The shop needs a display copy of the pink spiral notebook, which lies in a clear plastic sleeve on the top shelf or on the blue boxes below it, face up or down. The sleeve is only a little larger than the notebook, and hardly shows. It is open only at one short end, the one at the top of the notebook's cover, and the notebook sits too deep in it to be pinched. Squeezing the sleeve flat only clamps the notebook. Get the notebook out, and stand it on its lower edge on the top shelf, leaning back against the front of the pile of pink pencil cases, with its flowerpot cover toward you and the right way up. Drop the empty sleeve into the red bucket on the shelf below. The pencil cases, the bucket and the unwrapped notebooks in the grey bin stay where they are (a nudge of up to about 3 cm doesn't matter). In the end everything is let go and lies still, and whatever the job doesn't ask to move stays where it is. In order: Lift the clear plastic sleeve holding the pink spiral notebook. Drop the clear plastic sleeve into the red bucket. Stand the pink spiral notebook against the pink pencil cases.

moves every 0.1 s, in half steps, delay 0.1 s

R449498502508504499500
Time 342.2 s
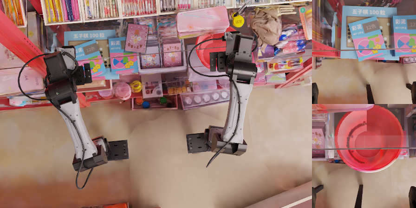C580 R564838353494589545600502510098 L427833340496586551600500508098

R397496505518508500500
R356492506526512499500
R360478511534524500500
R375474521538536503500
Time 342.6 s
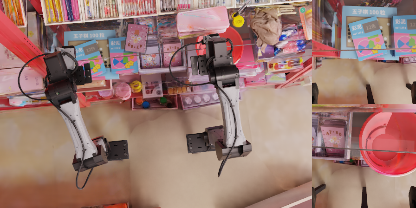C580 R548840351491588546599501517098 L427833340496586551600500508098

R379478529538542503500
R379482533538542503500
R377482537538542503500
R373470537544540505500
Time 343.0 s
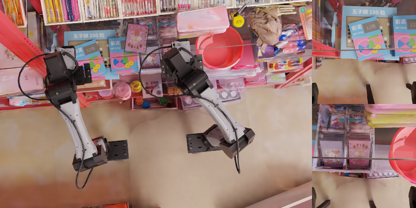C580 R520840351496581559599496512098 L427833340496586551600500508098

R371458534547540508500
R371456532547538510500
R371460530545536508500
R400468524540532505500
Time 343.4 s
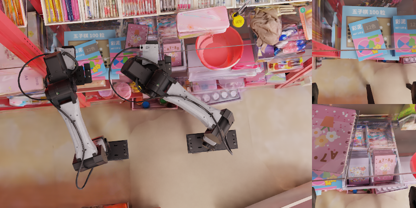C580 R493839354502570572600496501098 L427833340496586551600500508098

R429472517534528502500
R478474513524522499500
R506472513518516498500
R523476511512512498500
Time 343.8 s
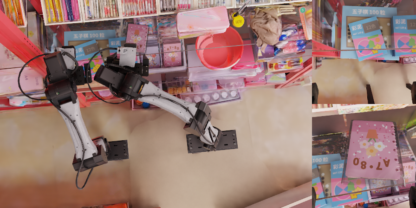C580 R478838355506561579600499493098 L427833340496586551600500508098

R519478508510510497500
R517480506508508497500
R517480506508508497500
R513484506506506499500
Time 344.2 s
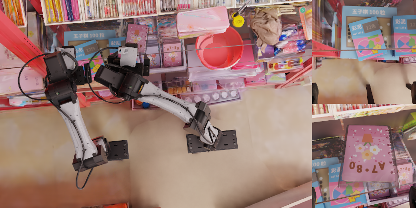C580 R479836356508559580600499491098 L427833340496586551600500508098

R507492505
R503498504
hold
hold
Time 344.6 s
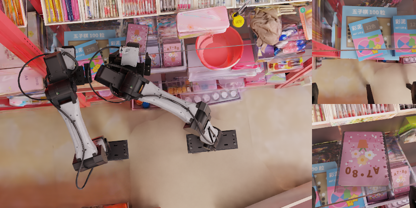C580 R481835356510557582599499489098 L427833340496586551600500508098

hold
R498504500
R498504500
R498504500
R498504500
R498502500
R498502500
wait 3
R502514518
R504524533
R505532541500500502500
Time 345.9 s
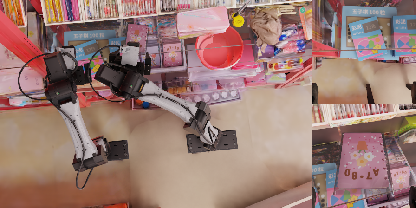C580 R481835357511557582599499488098 L427833340496586551600500508098

R501520528
R494512517501494506500
R491510511501494508500
R495512511499494506500
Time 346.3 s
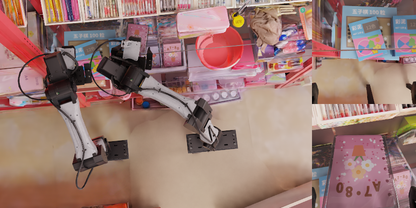C580 R482841364514556581599497486098 L427833340496586551600500508098

R499504510501496508500
R499500508501496508500
R499502506501494506500
R500502504499494506500
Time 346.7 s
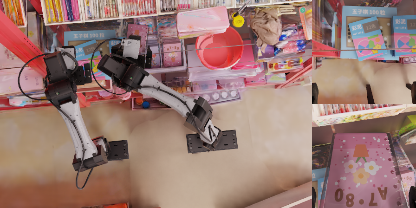C580 R482844366513556582599498485098 L427833340496586551600500508098

R501504504498494504500
R502504500498494504500
R502502496496494501500
R503502492496494501500
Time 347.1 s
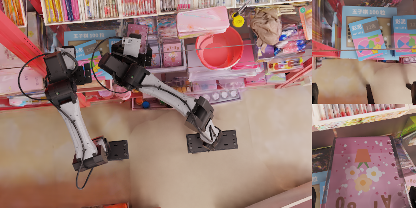C580 R482844368512555583599500486098 L427833340496586551600500508098

R503502490496494500500
R503502490496494500500
R503502490496494500500
R503502490494496499500
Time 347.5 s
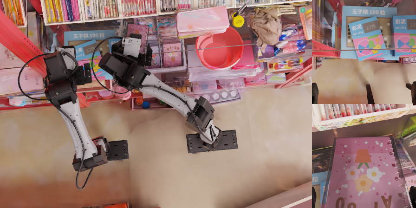C580 R482844368511555583599500486098 L427833340496586551600500508098

R501502492
R501502494
R502502496
R502502496
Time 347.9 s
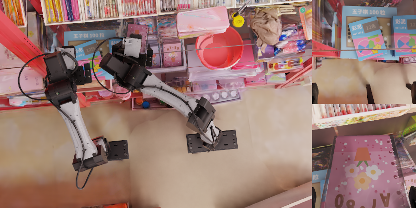C580 R482844367510556582599500487098 L427833340496586551600500508098

hold
hold
hold
R500500500500500500468
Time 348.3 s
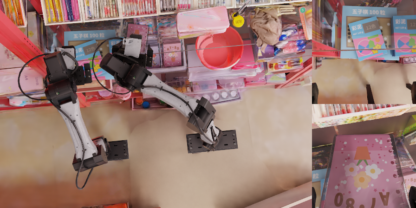C580 R482844367510556582599500488098 L427833340496586551600500508098

R500500500500500500468
R500500500500500500483
R500500500502500500486
R500500502500500500486
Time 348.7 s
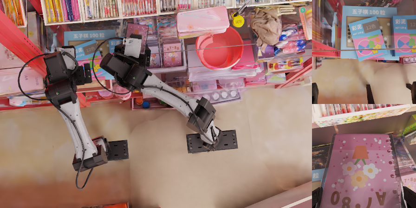C580 R482844367510557582599500488081 L427833340496586551600500508098

R500500502500500500486
R485476490495474495490 L513498508508514501500
R470450478489448491490 L526494515516530500500
R475452475490432487490 L538490521522542501500
R481458477496426487490 L545482526528550499500
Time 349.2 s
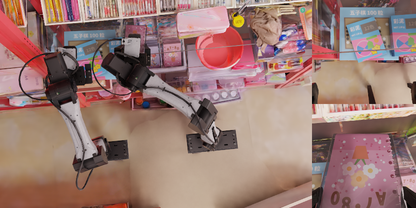C580 R481843365502561579600496501081 L428834340498585552600501502098

R490466487503426490490 L549478530532554500500
R487468492507426493490 L552480533532556498500
R478470495509424493490 L552478533532556498500
R472472495511424495490 L553478531532556498500
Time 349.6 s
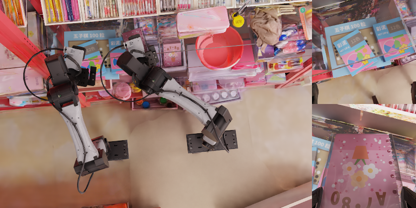C580 R484841361481567572593489535081 L434833344512579561598502479098

R470468496514422498490 L551476528534556498500
R468462496516422500490 L551476526534558498500
R470462498520422502490 L553474527534558498500
R470462500524422503490 L555474527536558498500
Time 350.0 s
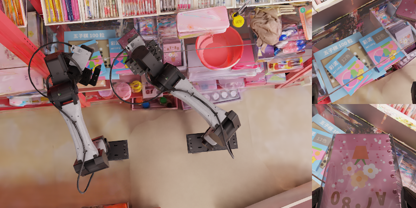C580 R484840360461568562575485564081 L440832348528571565589506455098

R473464503528422505490 L555478527534558498500
R473464503529422508490 L555484529531558498500
R475466503529422508490 L555484529531558496500
R478466501529422510490 L555484527531560496500
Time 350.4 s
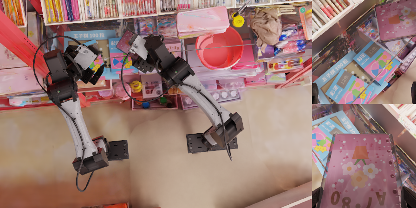C580 R485839361444567548550481585081 L446830352543562565576514436098

R478466501529422510490 L560478523533560496500
R478472501527422507490 L560474522533560496500
R480474502525422507490 L560468520535560496500
R482476500525422507490 L558466517537560494500
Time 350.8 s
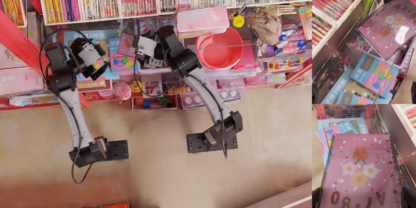C580 R486838362431564534524476594081 L452831355558556559560521422098

R485472506525428507490 L559470513533560494500
R484470512523432509490 L559474509531560494500
R483470520521446509490 L554476505525552493500
R483474522519458510490 L547480498519544490500
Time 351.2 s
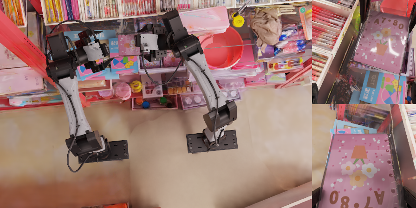C580 R485836365422562514490467594081 L459828361573548549534537413098

R487482508513472510490 L535482490513530490500
R488486501509482509490 L526482487507520491500
R488488499505488509490 L520484486503514490500
R487486504505492509490 L517484490499510490500
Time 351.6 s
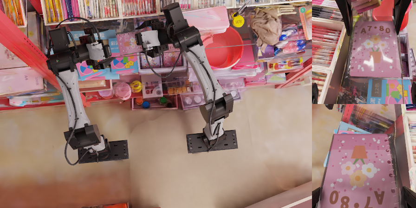C580 R485835367421560507480463591081 L462827362578545543523543413098

R487486506505494509490 L515488492497508490500
R487486508505496509490 L515490494497508490500
R489488509505496507490 L513492494497506490500
R491492511505498505490 L509494495499504494500
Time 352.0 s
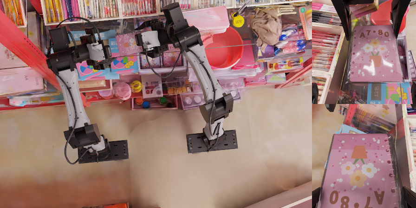C580 R484834366420559505478462590081 L463826361580543540521543412098

R493494509503498504490 L504496497
R495496505
R498498502
hold
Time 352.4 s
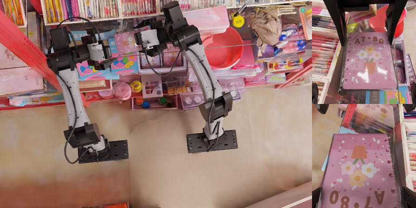C580 R483833367418557505478461589081 L464825360582542539521542412098

hold
hold
hold
L515512508
L527522513
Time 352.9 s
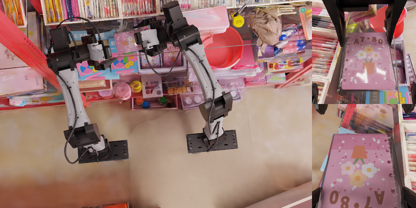C580 R483833367418557505478460589081 L464825360582541539521542412098

L532530516
L519520510
L509510511503492504500
L507506511505492505500
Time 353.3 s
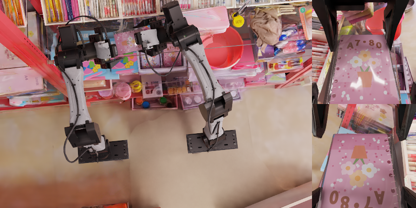C580 R483833367418557505478460589081 L470830362584541536519539410098

L507510509503494504500
L507512509503494504500
L505512511503494504500
L505514509503494504500
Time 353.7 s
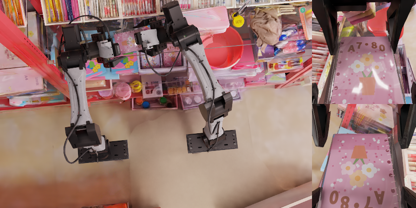C580 R483833367418557505478460589081 L472831364584540536519540411098

L505512509503494506500
L501510506503492506500
L498504504503492506500
L494502501501492504500
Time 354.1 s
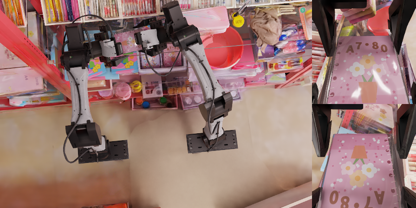C580 R483833367418557505478460589081 L474833365584540536519540411098

L492500499503494504500
L494500497503494504500
L494500497501494504500
L494498497501494504500
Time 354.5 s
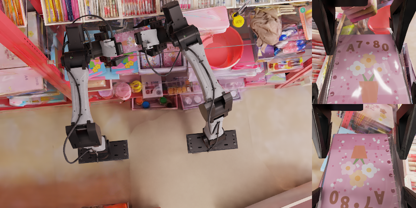C580 R483833367418557505478460589081 L473833365583541537520541411098

L496498500
L496502501
L498504502
L498504502
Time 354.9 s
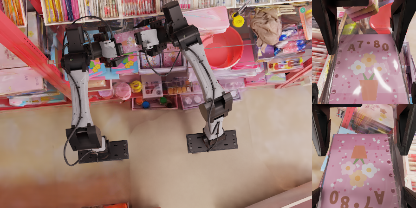C580 R483833367418557505478460589081 L473833365582541540521542412098

hold
hold
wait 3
L500502500500502500468
L500502500500502500468
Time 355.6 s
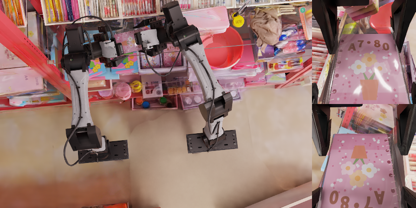C580 R483833367418557505478460589081 L473833365582542540521542412098

L502502500500502500483
L502502502500502500485
L502502502500502500486
L500502502500500500486
R502500498500500498518
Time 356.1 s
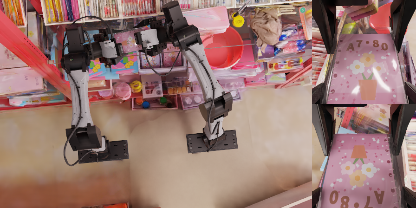C580 R483833367418557505478460589081 L473833365582542539521542412081

R502498498500500498518
R502498500500500500514
R500496502
R500496504
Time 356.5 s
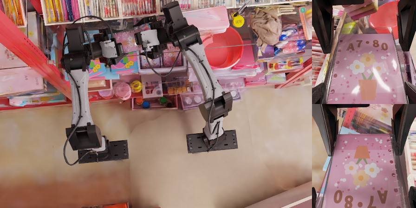C580 R483834367418558504478462590097 L473834365582542539521542412081

R500496504
R514474498 L494500499
R531454492 L488502499
R551430480489514507500 L484506500486476498490
R562422469472526513500 L480512500470454496490
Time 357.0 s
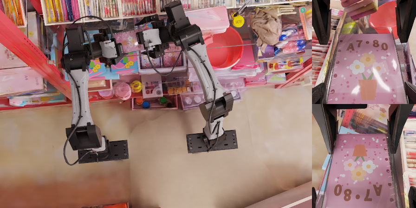C580 R486830367418557507479460589098 L472834365582542539521541411081

R551442464456534517500 L483510490462440495490
R534456470447538522500 L486494484466436498490
R517474478443540523500 L492486481470438498490
R511490489437542524500 L490492481470438496490
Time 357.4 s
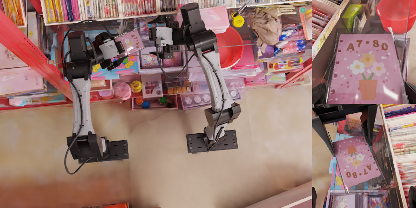C580 R495819363416553513498472596098 L470838362571550549543524413081

R510490501439544525500 L486502484468438496490
R511484505442544527500 L484506484466436496490
R511478505444544527500 L486504482468436498490
R512476503446544528500 L485504476468436498490
